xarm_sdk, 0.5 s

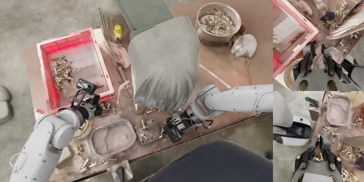R 279 -124 130, -4 74 -67, 99 10 5, 2. L 507 56 179, 37 -65 -66, -80 -58 13, 16. Camera 203 42 937, 34 -17 -92, -45 -89 0
right.set_servo_cartesian([278.6, -124.2, 129.9, 175.8, -47.8, 98.8])
right.set_gripper_position(15)
left.set_servo_cartesian([507.3, 55.8, 179.0, 168.9, -47.4, -45.6])
left.set_gripper_position(114)

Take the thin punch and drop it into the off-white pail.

right.set_servo_cartesian([277.0, -57.9, 138.4, 179.4, -63.9, 91.6])
right.set_gripper_position(0)
left.set_servo_cartesian([361.0, 49.0, 172.4, 170.6, -61.0, -69.4])
left.set_gripper_position(119)
